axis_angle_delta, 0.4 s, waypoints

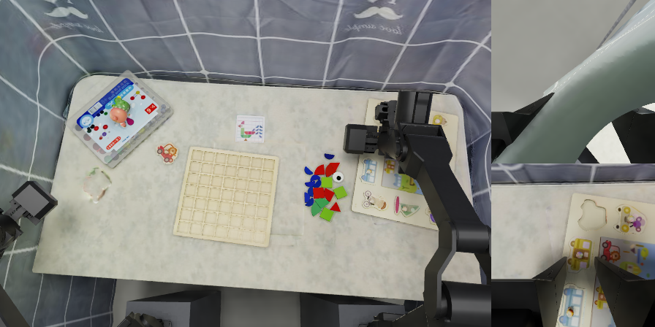R 433 -265 51, 45 -3 -89, -7 -100 0, 34. L 209 465 167, 23 26 -94, 75 -67 0, 60. Camera 123 18 851, 30 3 -95, 1 -100 -3

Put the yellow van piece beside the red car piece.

right position: 0.9 0.1 -2.6; rotation: -0.04 0.17 -0.98 0.3; gripper: 3.4
left position: 0.0 0.0 0.0; gripper: 6.0
